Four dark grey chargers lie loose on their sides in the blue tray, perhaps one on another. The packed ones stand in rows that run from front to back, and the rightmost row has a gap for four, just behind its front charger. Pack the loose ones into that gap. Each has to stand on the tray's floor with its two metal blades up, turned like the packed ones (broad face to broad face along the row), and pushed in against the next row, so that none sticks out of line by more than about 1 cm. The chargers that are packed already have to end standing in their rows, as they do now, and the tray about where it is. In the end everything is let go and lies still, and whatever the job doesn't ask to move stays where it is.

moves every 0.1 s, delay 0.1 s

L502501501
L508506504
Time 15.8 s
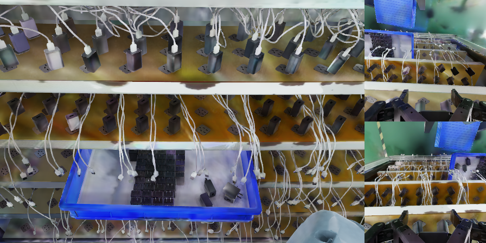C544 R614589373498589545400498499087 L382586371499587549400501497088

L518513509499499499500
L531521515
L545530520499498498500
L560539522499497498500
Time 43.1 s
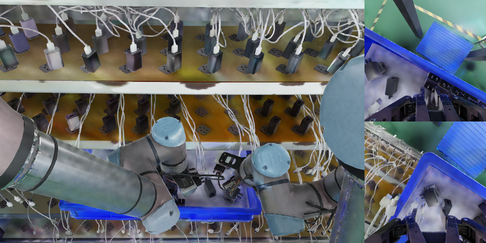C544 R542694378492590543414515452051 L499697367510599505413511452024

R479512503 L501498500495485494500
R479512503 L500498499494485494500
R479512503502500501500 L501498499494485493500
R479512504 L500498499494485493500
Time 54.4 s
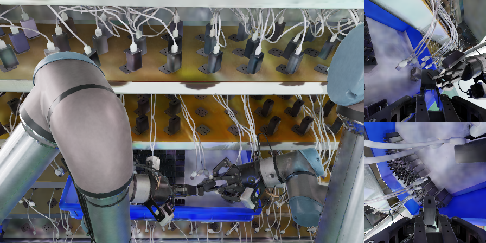C544 R517685368415552510535569436024 L514685363585547522552425459024

L502502501500500500476
L501502501500500500476
hold
L501501500500500500485
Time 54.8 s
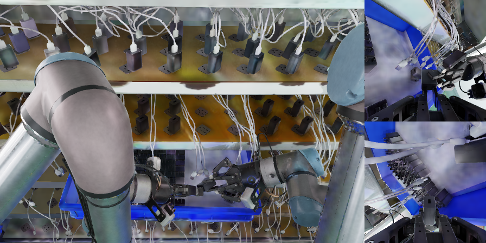C544 R518685369415552511535569436025 L514686363585547522552425459016

L500500500500500500485
L500500500500500500485
hold
R500499500500499500516
R500499500500499500516
R503497499500500500516
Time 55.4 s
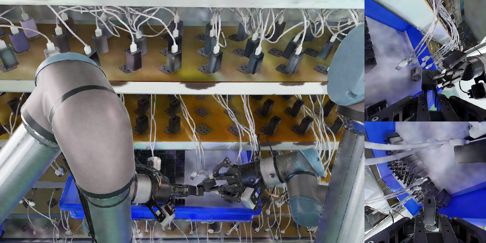C544 R518685369415552510535569437024 L514686363585547522552425459016

R506495499500500500516
R506496500500500500512
R505497499
R503498500
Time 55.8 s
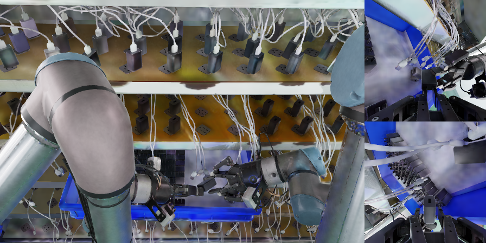C544 R519685368415552510535569437040 L514686363585547522552425459015

R502499500
hold
hold
R506497500499502499500
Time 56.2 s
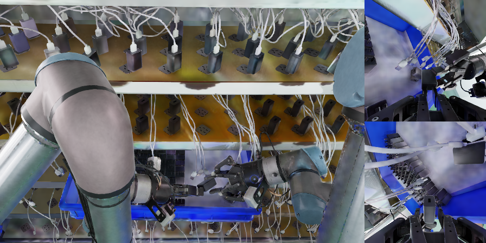C544 R519684368415552510535569437040 L514686363585547522552425459015

R511494499499504497500
R515492499498507496500
R517491499498507496500
R518495501496513494500
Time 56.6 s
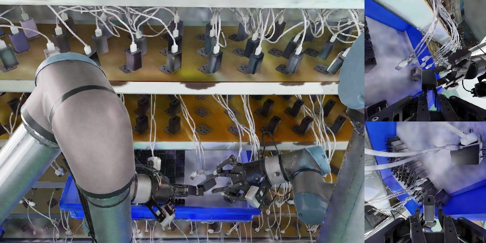C544 R522683368417554513534568435040 L514686363585547522552425459015

R519498503495518491500
R520502505493523489524 L500499500508502501490
R520505507492526488524 L500497501515505503490
R520507509490528488523 L500496502523507505490
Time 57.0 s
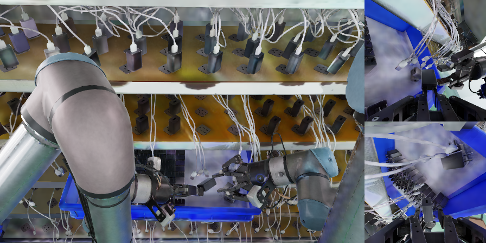C544 R527683369424561522529562427040 L514686363585547523552427457015

R520508509489528488523 L499496503528509507490
R520510510488528488509 L499497504530509509490
R520510510487528488500 L499498505531509510490
R520511510487527488500 L499499506531509511490
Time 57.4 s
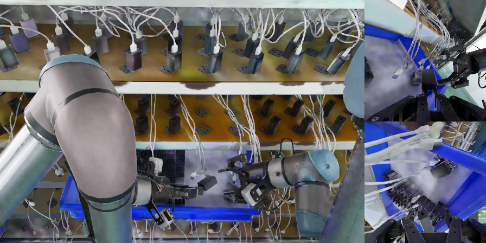C544 R531685371437571531517552416063 L514685364584546528553442438015

R520511510486526488500 L499499506531509512490
R520511511486525489500 L499500507531509513490
R519511511485524489500 L500501507531509514490
R519511510485522490500 L500501508531508515490
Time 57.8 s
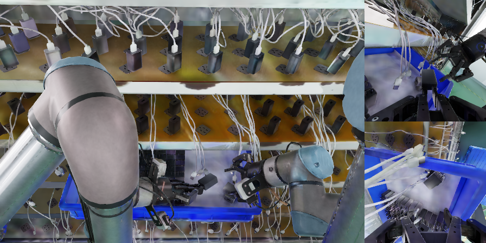C544 R536688373452581534502540408063 L514685366582547534552466422015

R519510510485521490500 L500501508530508516490
R518509509487519491500 L500501509530508517490
R516508508488516492500 L500501509529508518490
R512506506492512494500 L499501509528508519490
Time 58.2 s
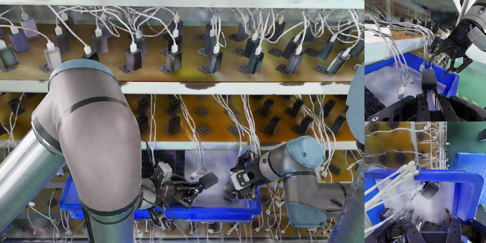C544 R541691375464588531489529405063 L514686368578548540549494413015

R507503504495508496500 L499501509528507520490
R504502503498504498500 L499502509527507521490
R501500502 L499502509526507522490
L499502509525508523490
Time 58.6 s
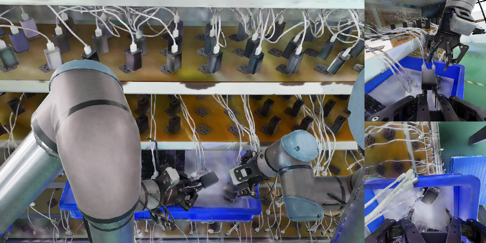C544 R543692376469591529484525405063 L514686370572550547542522412015

L499502509525508523490
L499503510524508524490
L500503510523508525490
L500503510522508526490
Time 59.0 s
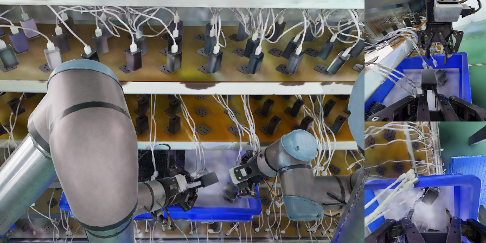C544 R543691376469591529484525405063 L513687372565554554530547417015

L500503510522508526490
L500503510521508527490
L500503510520509527490
L500503510518509528490
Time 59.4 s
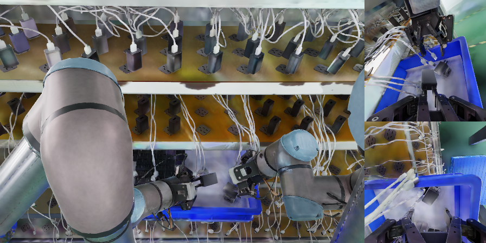C544 R543691377469590529484526405063 L513688375556557560512566426015

L500503510517509529490
L500503510516509529490
L500503510515509530490
L499504510514510530490
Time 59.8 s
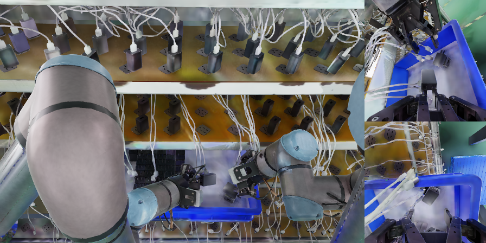C544 R543691377469590529484525405063 L513690377547561564489576436015

L499504510513510531490
L499504510512511531490
L499504510511511531490
L500504510509512531490
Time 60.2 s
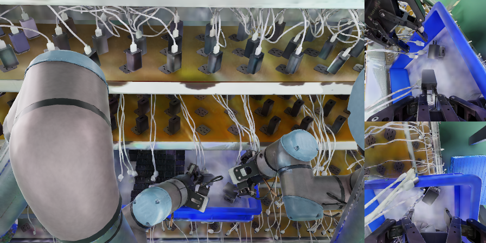C544 R543691377469590529484525405063 L512691379536565567464576446015

L500504510508512532490
L500505509506512532490
L499505509504513532490
L499505509503514532490
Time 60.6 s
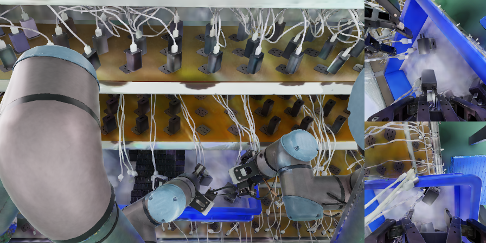C544 R543691377469590529484525405063 L512693382525568569440567455015

L499505510501514531490
L498505510500515531490
L498505510498516530490
L498506510497517530490
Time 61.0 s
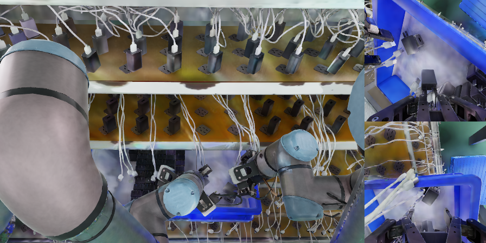C544 R543691377469590529484525405063 L512694384514573567420548464015

L498506509495518529490
L498507509494519528490
L498507508492520527490
L498507507491522525490
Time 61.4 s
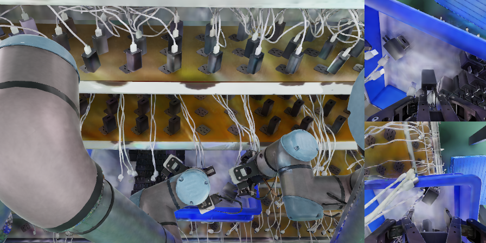C544 R543691377469590529484525405063 L511696386505578562406526476015

L498507507490523524490
L497508505490522520490
L496509504490521517490
L493510503493515512490
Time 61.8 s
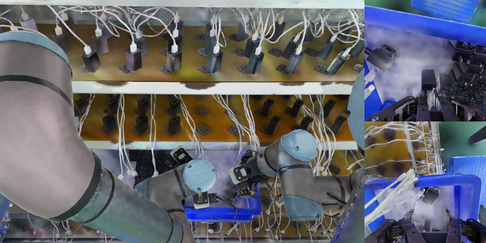C544 R543691377469590529484525405063 L510699387501583555400505493015

L491511502495510507490
L491510501497506504490
L489510501499503502490
L488509501
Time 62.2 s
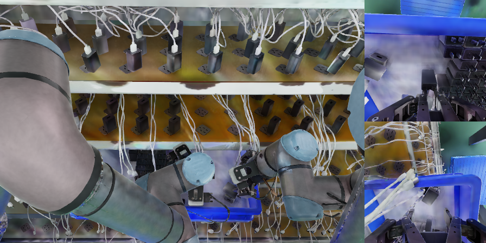C544 R543691377469590529484525405063 L508701388500585552400499501015

L488507501
L489506501
L489505501
L490504501
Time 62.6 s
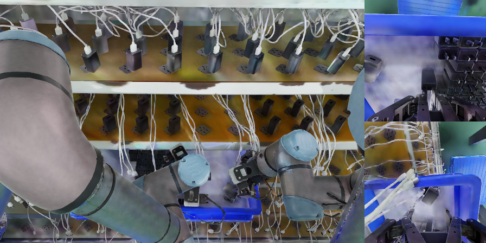C544 R543691377469590529484525405063 L506702388500585552400499502015

L490503502
L491503502
L492502502
L493502501
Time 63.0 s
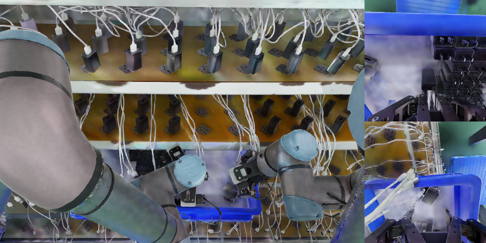C544 R543691377469590529484525405063 L504703388500585552400499502015

L493502501
L494502501
L495501501
L495501501
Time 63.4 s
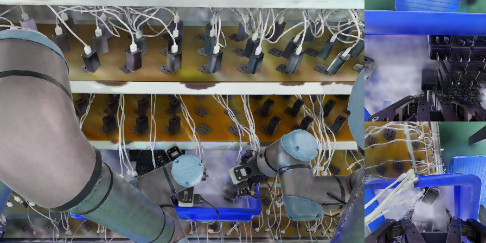C544 R543691377469590529484525405063 L502703388500585552400499502015

L495501501
L495501501
L496501501
L496501501
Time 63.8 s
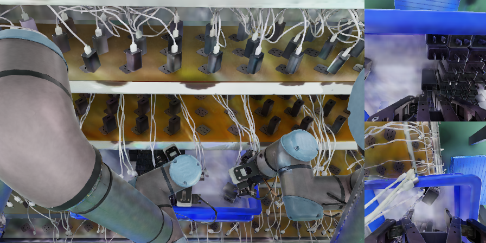C544 R543691377469590529484525405063 L501704389500585552400499502015

L496500501
L496500501
L496500501
L496500501
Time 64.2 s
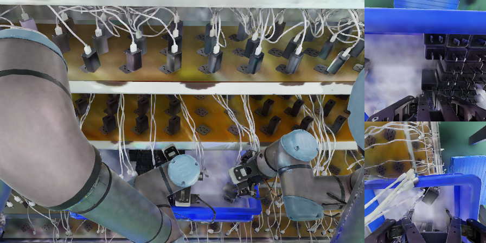C544 R543691377469590529484525405063 L500704389500585552400499502015

L497500500
L498500500
hold
hold
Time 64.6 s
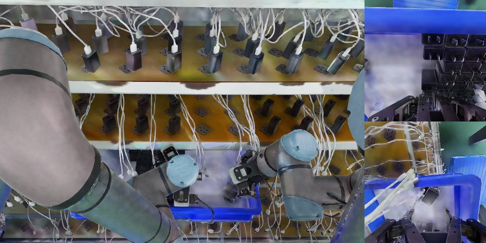C544 R543691377469590529484525405063 L499704389500585552400499502015

hold
hold
R500506501498504498500 L500499501500500500514
R499511502496508495500 L500499501500500500509
R499517503493513492500 L500497500500500500509
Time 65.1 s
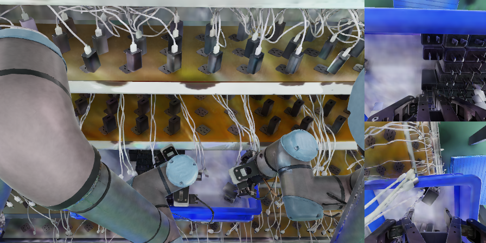C544 R543692377471591529482524405063 L499704389500585552400499502016

R498520504491518490500 L500496500500500500509
R498522504491519489500 L500492500500500500508
R498523504491520489500 L500488500
R498522504492518490500 L500485500
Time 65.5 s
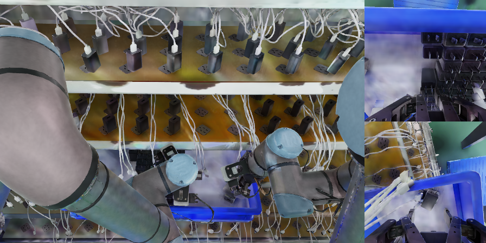C544 R543697378482595526471520406063 L499703389500585552400499502024

R499521503493515491500 L500483500
R499518503495511494500 L500485499503504501500
R499516503496508495500 L501488499506509503500
R499513502497505497500 L501490498510513504500
